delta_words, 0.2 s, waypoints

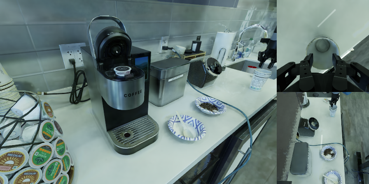R 818 267 830, 0 100 1, 99 0 -16, 42. Camera 435, 0 49 87, 100 -1 0

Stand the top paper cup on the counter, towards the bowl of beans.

R down 22 near 2 tipaway 0 open 1
